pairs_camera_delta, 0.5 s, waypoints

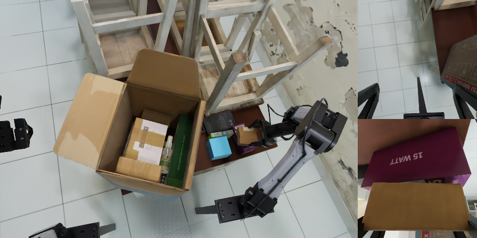R 329 79 1053, -72 25 65, 0 94 -35, 75. L -420 36 558, -15 -7 99, 98 -12 15, 98. Camera 1062, 11 -38 -92

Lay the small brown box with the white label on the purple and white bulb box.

R: position x=-2 y=+4 z=-2 rotation rx=-1.1 ry=-0.6 rz=-0.4 grip=-7 | L: position x=+0 y=+0 z=+0
